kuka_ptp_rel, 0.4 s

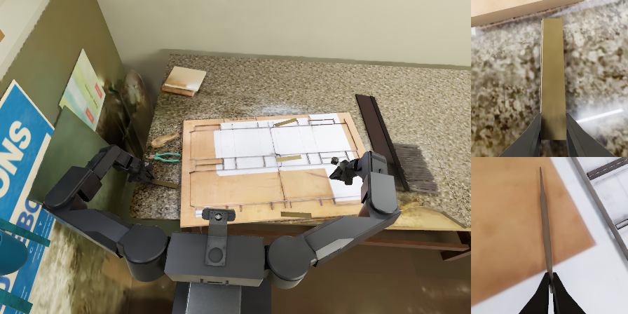R joints -86 61 99 -46 -17 80 -22, 453 -488 28, 15 51 -85, 96 -30 0, 4. L joints 71 -65 -79 77 26 -81 3, 383 347 21, -7 -57 -82, -99 13 0, 23. Camera -184 -46 1088, 56 1 -83, 5 -100 2

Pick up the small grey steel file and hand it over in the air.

R: PTP_REL {A1 -3.37, A2 -0.04, A3 6.34, A4 -0.51, A5 -2.71, A6 -1.40, A7 -0.91}
R: GRIP(0.3)
L: GRIP(11.8)
